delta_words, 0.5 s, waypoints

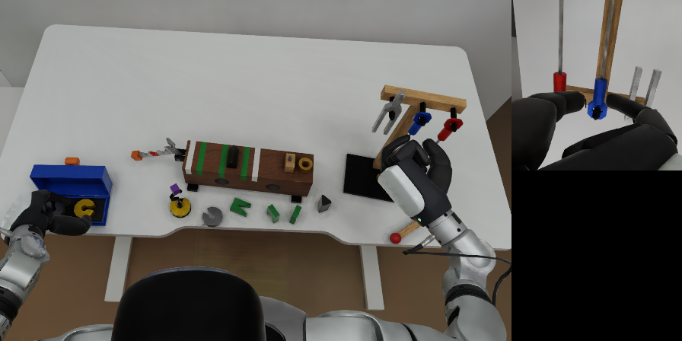R 327 628 386, 31 0 95, -95 12 30, 23, tips -11 92 190, -11 131 193, -17 98 120, -37 101 116, -58 102 120. L -341 826 316, 35 85 41, -78 2 63, 50, tips -6 71 202, -4 136 206, 5 92 125, 26 97 121, 46 100 126. Camera 868, 5 89 45, 100 -5 0

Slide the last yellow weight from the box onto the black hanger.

R right 0 tipaway 0 open 3t500500500i500499500 L right 10 down 20 away 13 tipaway 0 open 8t500501500i500499500
